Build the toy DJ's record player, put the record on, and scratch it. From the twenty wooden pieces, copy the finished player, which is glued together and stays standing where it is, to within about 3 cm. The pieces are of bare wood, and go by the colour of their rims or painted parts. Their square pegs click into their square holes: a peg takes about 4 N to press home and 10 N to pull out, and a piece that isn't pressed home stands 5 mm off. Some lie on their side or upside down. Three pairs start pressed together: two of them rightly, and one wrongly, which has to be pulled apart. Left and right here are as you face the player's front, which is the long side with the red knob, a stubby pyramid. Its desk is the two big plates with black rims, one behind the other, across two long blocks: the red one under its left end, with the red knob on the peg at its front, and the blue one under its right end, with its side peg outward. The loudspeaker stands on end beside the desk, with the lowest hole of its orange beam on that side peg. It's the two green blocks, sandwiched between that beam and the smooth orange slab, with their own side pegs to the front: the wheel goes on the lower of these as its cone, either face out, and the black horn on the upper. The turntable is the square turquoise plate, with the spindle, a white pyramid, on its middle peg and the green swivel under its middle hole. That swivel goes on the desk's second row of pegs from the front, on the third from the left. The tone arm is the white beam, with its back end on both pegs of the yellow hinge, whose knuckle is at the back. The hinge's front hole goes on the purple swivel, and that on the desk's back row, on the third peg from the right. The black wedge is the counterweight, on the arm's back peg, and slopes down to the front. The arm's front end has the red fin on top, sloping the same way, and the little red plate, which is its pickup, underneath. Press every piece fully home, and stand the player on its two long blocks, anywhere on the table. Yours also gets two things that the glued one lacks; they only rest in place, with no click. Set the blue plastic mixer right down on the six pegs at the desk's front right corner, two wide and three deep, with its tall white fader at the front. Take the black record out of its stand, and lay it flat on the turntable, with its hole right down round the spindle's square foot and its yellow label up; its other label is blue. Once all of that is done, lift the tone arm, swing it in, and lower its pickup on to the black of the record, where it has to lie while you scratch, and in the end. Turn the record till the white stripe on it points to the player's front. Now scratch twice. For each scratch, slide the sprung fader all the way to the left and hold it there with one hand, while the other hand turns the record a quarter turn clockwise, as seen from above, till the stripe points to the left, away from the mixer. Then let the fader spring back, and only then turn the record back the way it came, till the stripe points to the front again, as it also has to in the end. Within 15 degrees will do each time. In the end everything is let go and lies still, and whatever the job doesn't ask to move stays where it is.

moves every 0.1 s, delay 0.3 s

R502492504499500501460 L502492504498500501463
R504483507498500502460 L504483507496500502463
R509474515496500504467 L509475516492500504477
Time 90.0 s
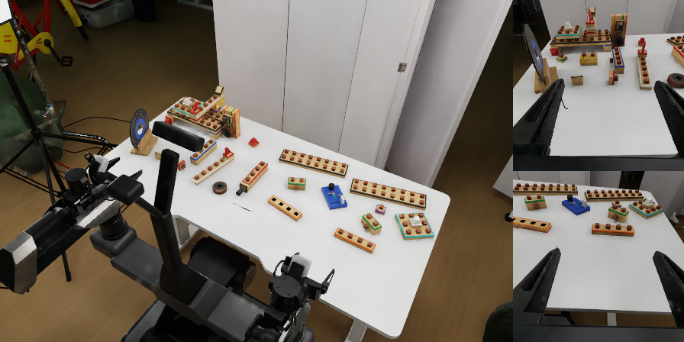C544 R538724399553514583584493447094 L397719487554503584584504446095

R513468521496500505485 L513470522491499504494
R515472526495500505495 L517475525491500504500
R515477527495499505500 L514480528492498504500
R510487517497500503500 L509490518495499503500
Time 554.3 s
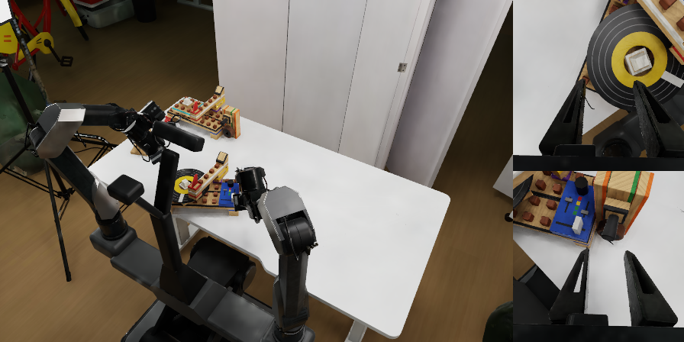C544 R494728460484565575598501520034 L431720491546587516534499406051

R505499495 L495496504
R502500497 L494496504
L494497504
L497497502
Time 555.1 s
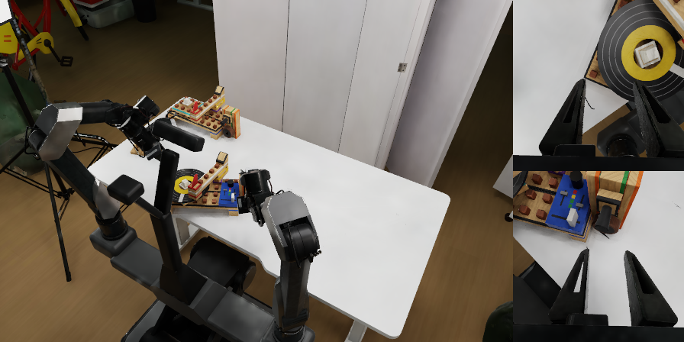C544 R496727457484565575598501520034 L427718493546587516535499406051

hold
hold
hold
hold
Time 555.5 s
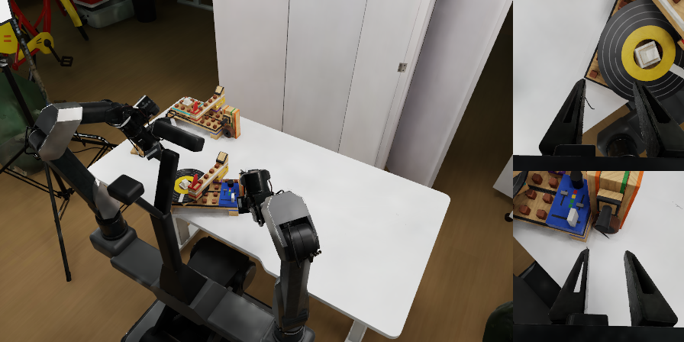C544 R496727457484565575598501520034 L427718493546587516535499406051

hold
hold
hold
hold
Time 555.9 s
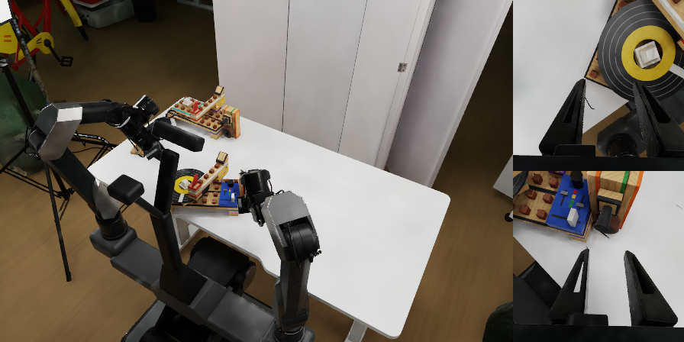C544 R496727457484565575598501520034 L427718493546587516535499406051

hold
hold
hold
hold
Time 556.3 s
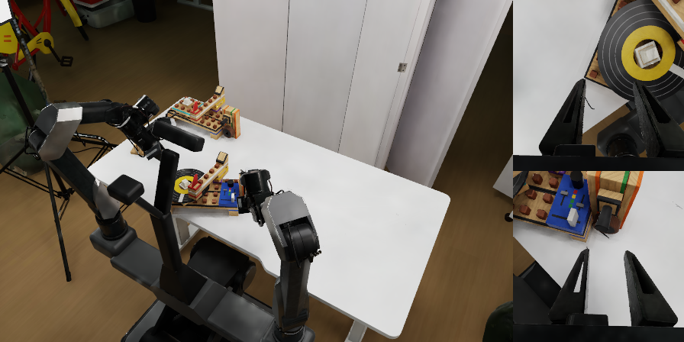C544 R496727457484565575598501520034 L427718493546587516535499406051

done
